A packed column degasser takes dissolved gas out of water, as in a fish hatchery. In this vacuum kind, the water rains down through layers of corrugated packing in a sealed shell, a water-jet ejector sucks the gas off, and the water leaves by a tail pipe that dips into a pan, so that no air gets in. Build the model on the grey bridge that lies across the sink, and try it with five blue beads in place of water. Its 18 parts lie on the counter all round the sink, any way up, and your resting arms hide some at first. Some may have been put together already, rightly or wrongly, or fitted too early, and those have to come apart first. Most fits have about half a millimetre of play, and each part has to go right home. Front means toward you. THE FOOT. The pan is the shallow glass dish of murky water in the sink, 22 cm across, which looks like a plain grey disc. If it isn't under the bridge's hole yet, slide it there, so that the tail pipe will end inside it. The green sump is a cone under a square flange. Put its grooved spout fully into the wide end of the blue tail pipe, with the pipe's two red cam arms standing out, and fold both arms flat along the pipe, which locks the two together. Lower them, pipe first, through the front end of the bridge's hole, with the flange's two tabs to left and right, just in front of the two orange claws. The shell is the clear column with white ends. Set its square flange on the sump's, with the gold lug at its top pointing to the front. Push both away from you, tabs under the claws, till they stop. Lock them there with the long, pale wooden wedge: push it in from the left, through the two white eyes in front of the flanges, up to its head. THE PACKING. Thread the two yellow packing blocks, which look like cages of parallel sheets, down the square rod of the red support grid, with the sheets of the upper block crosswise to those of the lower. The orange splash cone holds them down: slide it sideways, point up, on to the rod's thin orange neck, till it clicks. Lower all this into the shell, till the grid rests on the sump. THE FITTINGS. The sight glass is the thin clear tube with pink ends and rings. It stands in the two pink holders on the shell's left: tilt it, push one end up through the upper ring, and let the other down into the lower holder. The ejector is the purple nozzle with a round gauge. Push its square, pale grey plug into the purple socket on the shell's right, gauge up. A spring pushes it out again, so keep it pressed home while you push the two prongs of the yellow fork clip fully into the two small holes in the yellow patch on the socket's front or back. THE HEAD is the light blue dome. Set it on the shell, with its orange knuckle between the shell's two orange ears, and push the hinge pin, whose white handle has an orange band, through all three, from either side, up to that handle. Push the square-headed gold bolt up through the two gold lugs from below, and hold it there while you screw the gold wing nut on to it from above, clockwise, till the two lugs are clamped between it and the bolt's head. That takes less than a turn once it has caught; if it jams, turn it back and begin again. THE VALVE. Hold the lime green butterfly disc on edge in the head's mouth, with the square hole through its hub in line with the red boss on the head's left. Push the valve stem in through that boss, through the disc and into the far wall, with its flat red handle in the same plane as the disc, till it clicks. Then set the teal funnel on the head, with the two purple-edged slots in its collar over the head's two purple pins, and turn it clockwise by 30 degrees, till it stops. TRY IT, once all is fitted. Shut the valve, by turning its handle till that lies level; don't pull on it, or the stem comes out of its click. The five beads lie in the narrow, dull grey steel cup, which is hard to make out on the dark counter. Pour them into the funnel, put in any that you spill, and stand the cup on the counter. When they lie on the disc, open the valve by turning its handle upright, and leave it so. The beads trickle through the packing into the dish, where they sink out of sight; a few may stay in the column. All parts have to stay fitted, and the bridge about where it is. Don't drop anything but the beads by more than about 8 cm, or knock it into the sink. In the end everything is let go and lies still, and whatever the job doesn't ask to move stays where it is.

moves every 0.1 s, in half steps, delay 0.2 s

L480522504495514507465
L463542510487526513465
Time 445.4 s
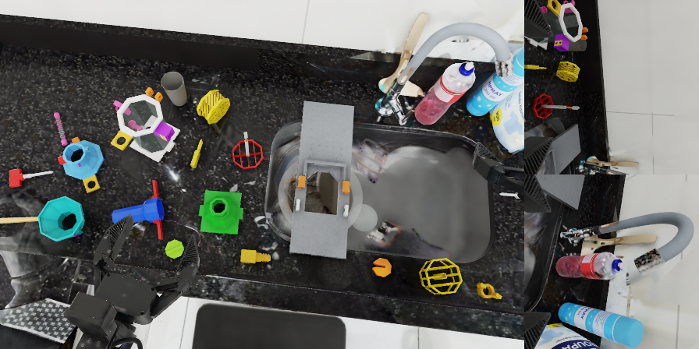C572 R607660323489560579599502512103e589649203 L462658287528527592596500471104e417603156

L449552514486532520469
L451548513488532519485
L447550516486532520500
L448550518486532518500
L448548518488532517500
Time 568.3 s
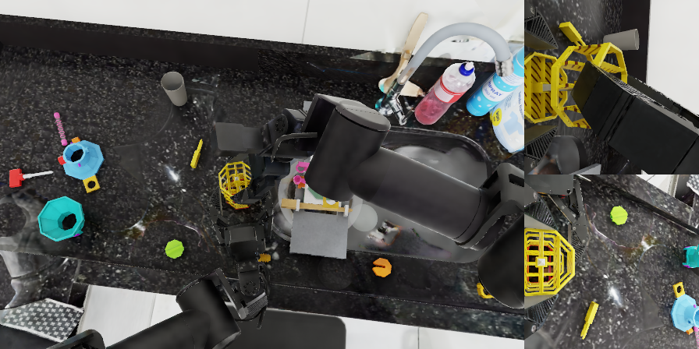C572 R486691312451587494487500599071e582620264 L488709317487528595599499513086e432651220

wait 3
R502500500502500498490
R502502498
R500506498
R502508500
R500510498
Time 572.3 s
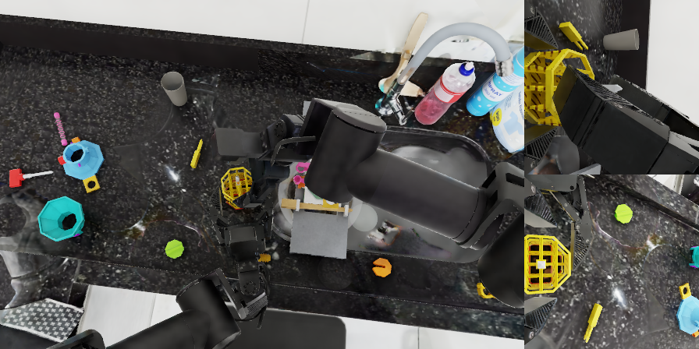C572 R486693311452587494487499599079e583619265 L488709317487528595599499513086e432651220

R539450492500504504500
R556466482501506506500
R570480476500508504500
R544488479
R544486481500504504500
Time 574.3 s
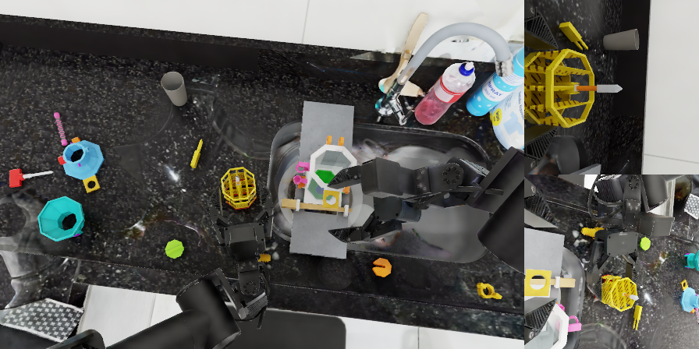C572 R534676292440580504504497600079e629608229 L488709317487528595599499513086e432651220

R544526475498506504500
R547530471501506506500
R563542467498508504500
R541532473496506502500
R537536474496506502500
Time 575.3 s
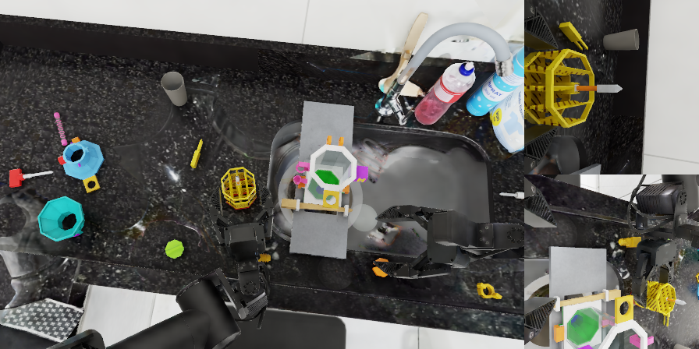C572 R556691280434575511515498599079e637597210 L488709317487528595599499513086e432651220

R550554464496508502500
R535540472496504502500
R530532479498504502500
R524528483
R524528481498504502500
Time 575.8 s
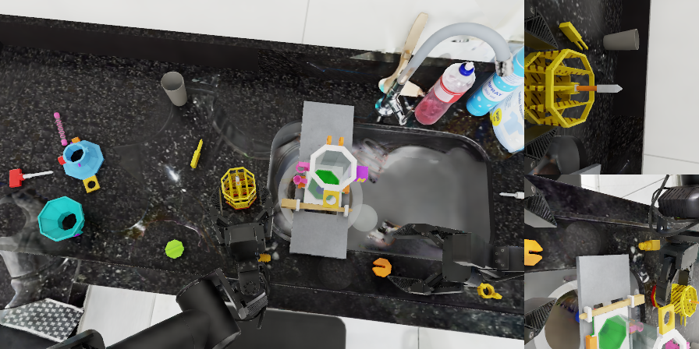C572 R565700274433573514519499598079e637597207 L488709317487528595599499513086e432651220

R517522486
R513518487
R509514489500502502500
R507512491
R507512491
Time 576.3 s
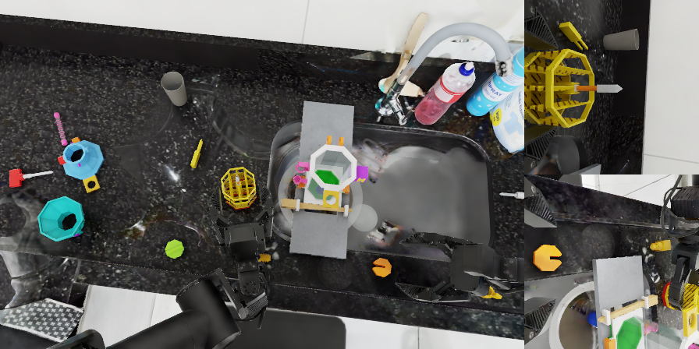C572 R570705271432572515522500598079e637598206 L488709317487528595599499513086e432651220

R507512491500500502500
R507512491e497514492
R503510494
R500504496
hold
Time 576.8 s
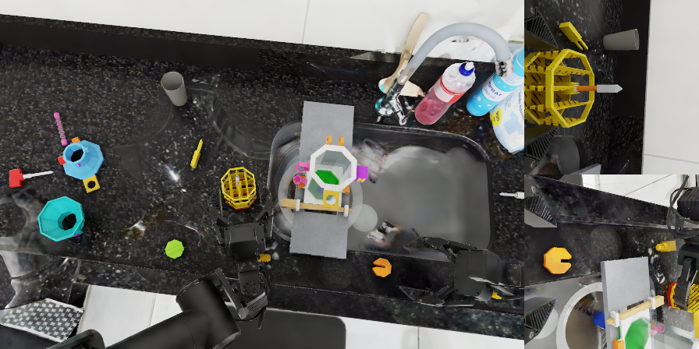C572 R573707269432571516523499597079e636599205 L488709317487528595599499513086e432651220

hold
hold
hold
R484510502500502502472
R472520505498502502472
R476516503498502502478
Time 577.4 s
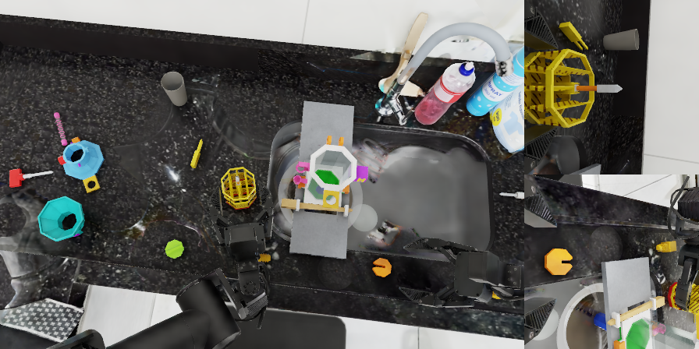C572 R572708269432571516523499597076e636600205 L488709317487528595599499513086e432651220

R482514502500500500493
R486516503
R484516504
R492510505
R492508505
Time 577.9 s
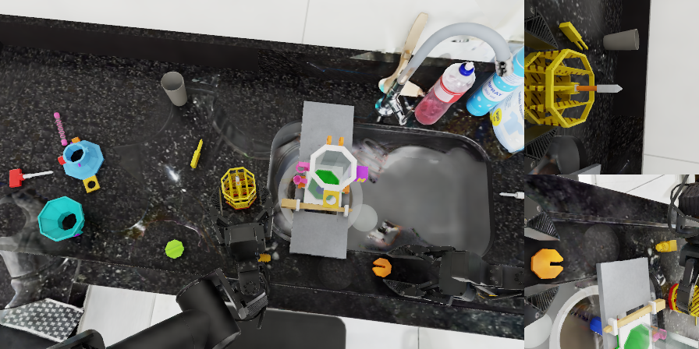C572 R567712269431571516523500597052e634605205 L488709317487528595599499513086e432651220

R492510505
R490510505
R490512505
R490510505
R494506505
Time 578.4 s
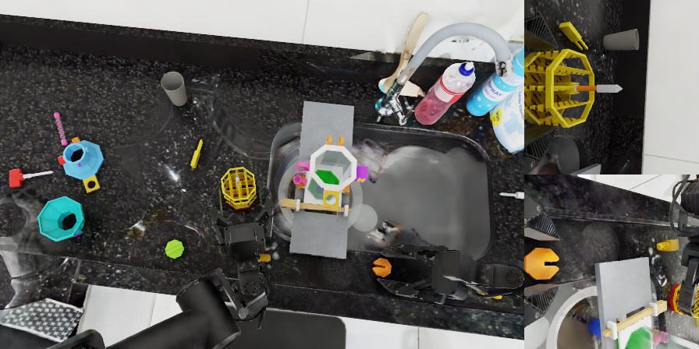C572 R565714270431571516523500597052e633607206 L488709317487528595599499513086e432651220

R500502504
hold
hold
hold
R500500502500502500471
R500500500500502500471
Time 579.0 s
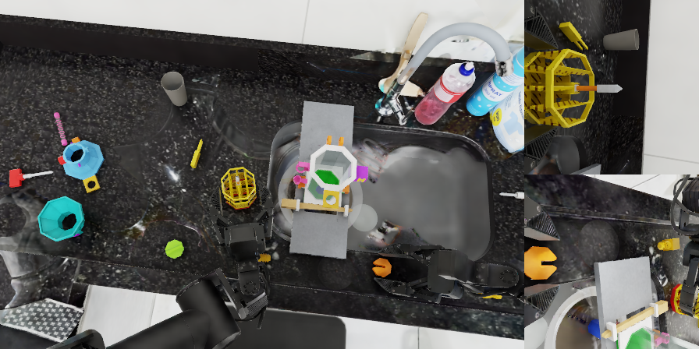C572 R564715270431570516523500597052e633609206 L488709317487528595599499513086e432651220

R500500500500500500478
R500500498500500500486
R500500500500500500486
R500500500500500500486
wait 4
R498470500
R494440501
R462422506502496500490
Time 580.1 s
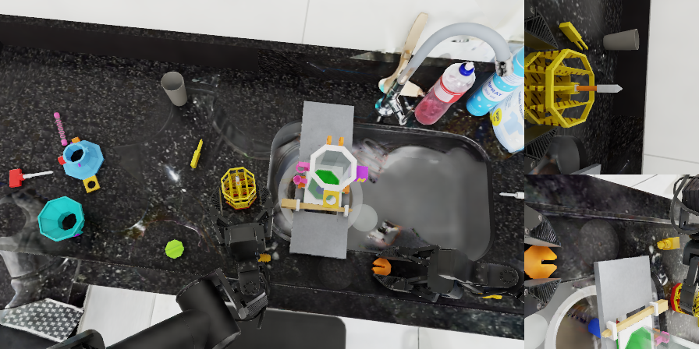C572 R564715270431571517524500597037e633608206 L488709317487528595599499513086e432651220

R429420510502494500490
R405416512502492502490
R405416512502490502490
R403418516502490502490
R401420519504490502490
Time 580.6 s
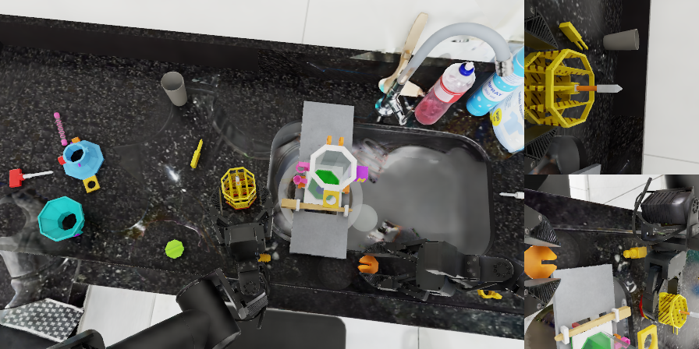C572 R550698271431571513520501598037e636601207 L488709317487528595599499513086e432651220

R410434526504490504490
R425450528502490504490
R433460531502492502490
R452470525504496502490e478538524
R453478531504494502490e471546529
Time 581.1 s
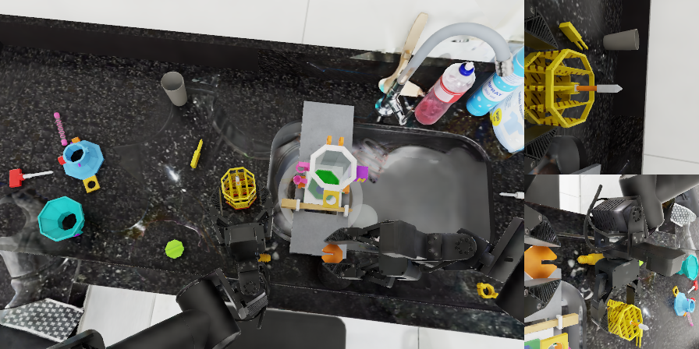C572 R530684275430571508512501599037e633607214 L488709317487528595599499513086e432651220

R446488538500492500490
R435484547500490502490
R456486537502494502490
R462496540502494502490
R457506549502490500490
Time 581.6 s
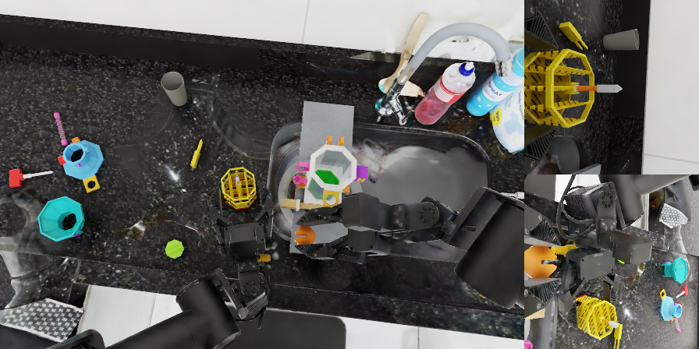C572 R519680282430571504506501600037e625617223 L488709317487528595599499513086e432651220

R448508560502490500490
R464502542502494502490
R468506544502494502490
R463516552500490500490
R454516561500488500490
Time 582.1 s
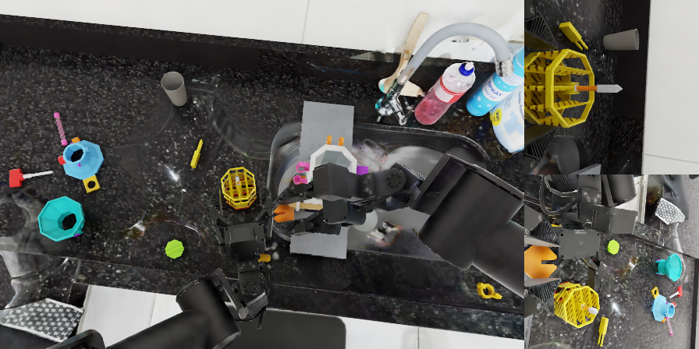C572 R509681293429571499499500600037e615624236 L488709317487528595599499513086e432651220

R469508546502494500490
R468510544502494500490
R467514546500492500490
R465512546500492500490
R472508541502494500490e453508527
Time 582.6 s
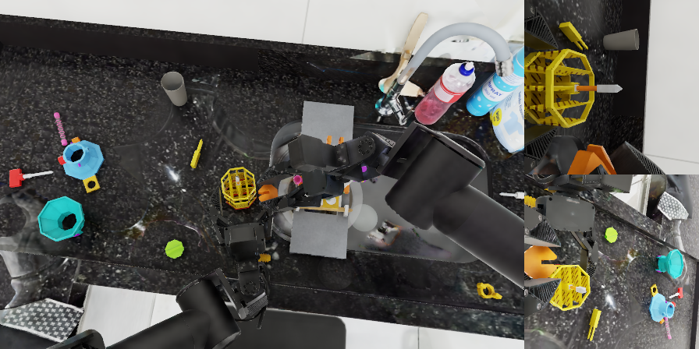C572 R500685304430571494491500600037e604626246 L488709317487528595599499513086e432651220

R479506528e466508518
R480508516
R485514508
R487514505500498502490
R488512503
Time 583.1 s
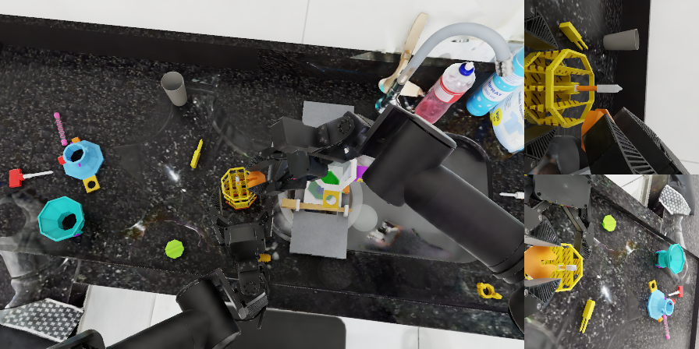C572 R495688311430571492488500599037e595628252 L488709317487528595599499513086e432651220

R490512503
R488512503
R488512503
R490510501
R492504499
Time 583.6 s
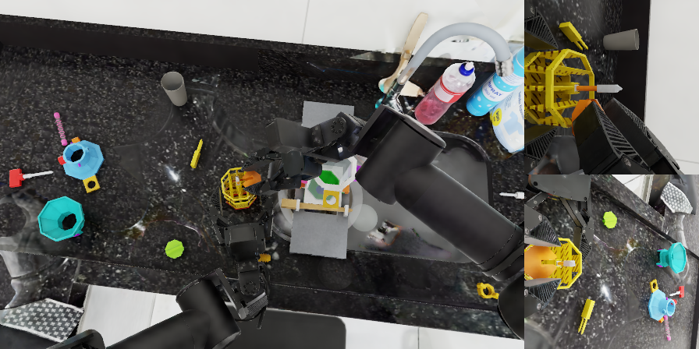C572 R493691313430571491487500599037e592628253 L488709317487528595599499513086e432651220

R496502498
R496502498
R496502498
R496500498
hold
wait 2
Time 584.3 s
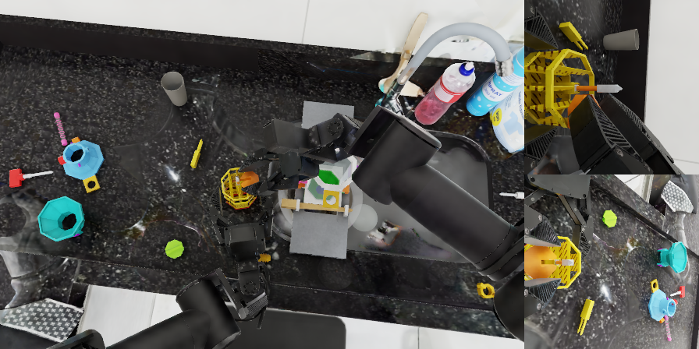C572 R492692313430571491487500599037e591629253 L488709317487528595599499513086e432651220

L500500500500500500476
L500500500500500500476
L500500500500500500481
L500500500500500500492
L500500500500500500492
L500500500500500500492
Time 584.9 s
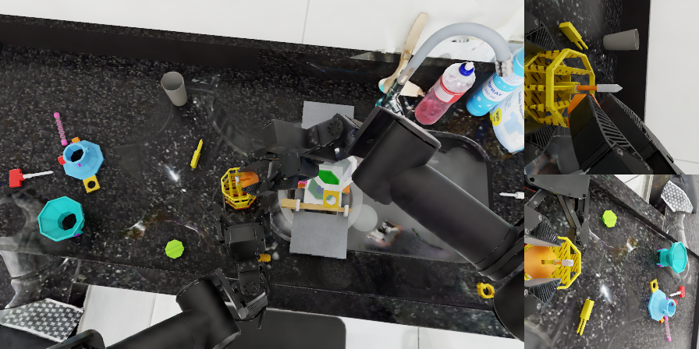C572 R492692313430571491487500599037e591629253 L488709317487528595599499513071e432651220

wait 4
R500502502502498500490
R500506502
R500506500
hold
R496502500
R494502501
R494500499
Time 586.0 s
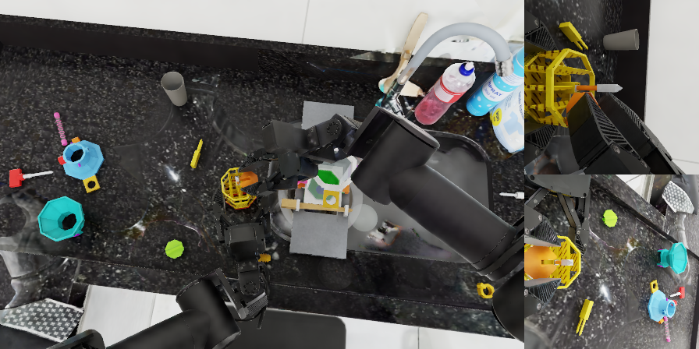C572 R491693313430571491486499599037e590629253 L488709317487528595599499513071e432651220

R494500501
R494500501
R494502501
R496502500
R496502500
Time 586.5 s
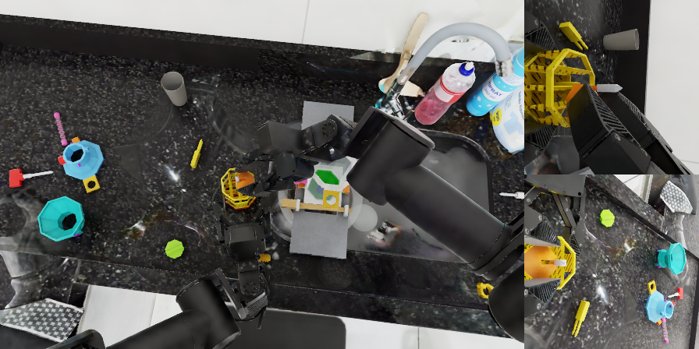C572 R489693312430570491486499599037e589629254 L488709317487528595599499513071e432651220

R492500499
R490500499
R488500499
R488502499
R490500499
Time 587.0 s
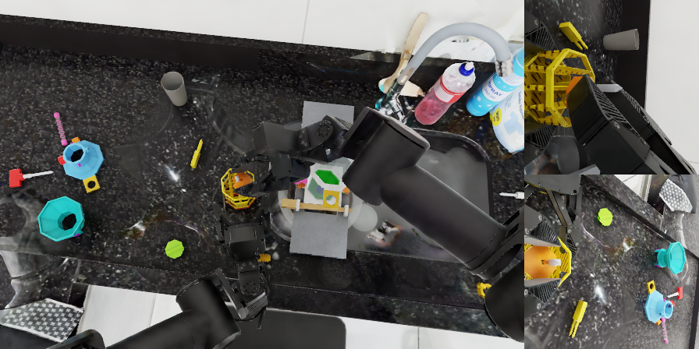C572 R488693312430571491486499599037e588629254 L488709317487528595599499513071e432651220

R492500499
R494500499
R494500499
hold
hold
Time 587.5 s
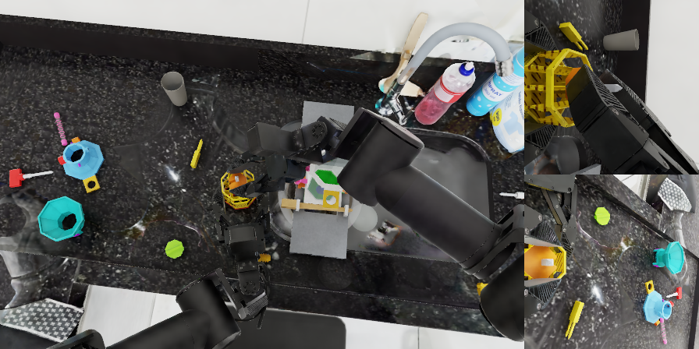C572 R486693312430571491486499599037e587630254 L487709317487528595599499514071e432651220

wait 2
R500500500500498500514 L500500500500500500514
R500500500500498500508 L500500500500500500514
R500500500500500500506 L500500500500500500511
L500500500500500500505
hold
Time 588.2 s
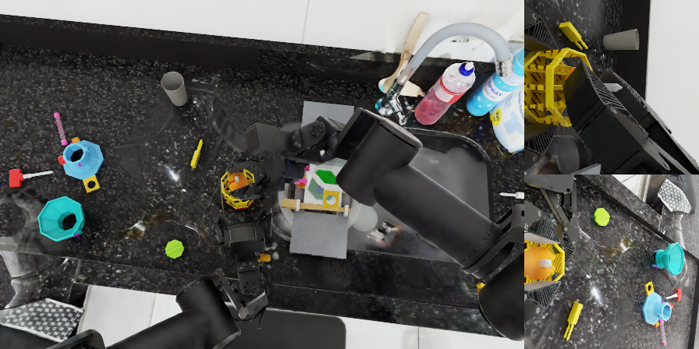C572 R485693312430571491486499599044e587630255 L488709317487528595599499513081e432651220

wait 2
R504492502 L502494480
R504482502 L504490461
R500484502 L503496470
R500486502 L501496472
R502488500 L501492472
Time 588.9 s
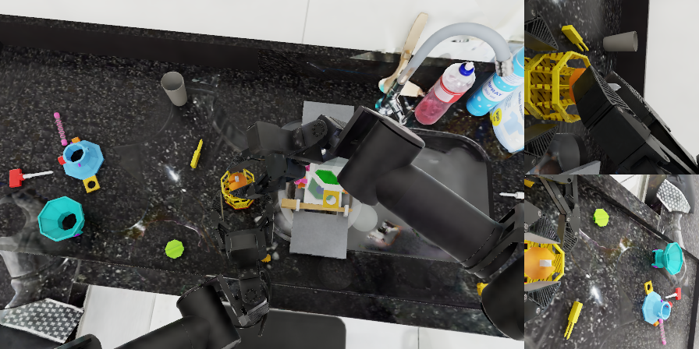C572 R486691312430571491486499599045e587629255 L488707313487528595599499513083e431651218

R502486502 L505494467
R500490502 L502498480
R500492502 L500498484
R500492500 L500496486
R502490500 L502496484e502500478
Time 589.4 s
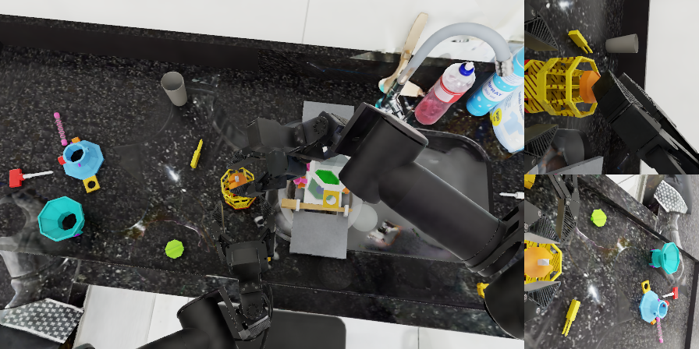C572 R486689312430571491486499599045e588629255 L489706307487528595599499513083e430651215

R502490500 L500496484e503500475
R502492502 L498498482
R500492500 L500496484
R500494500 L501496490
R500496500 L500500496
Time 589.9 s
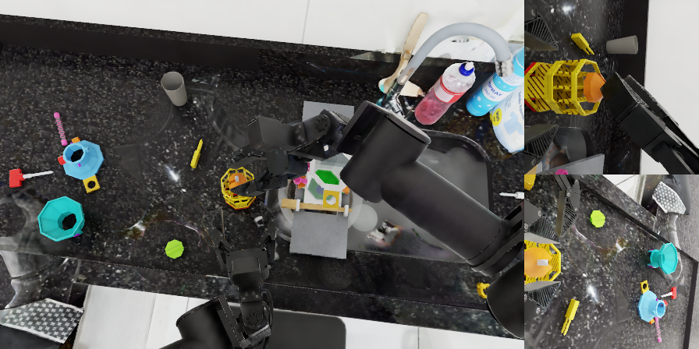C572 R486688312430571491486499599045e589628255 L489705304488528595599499513083e429650212

hold
hold
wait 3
R500500500500500500460
R500500500500500500460
R500500500500500500465
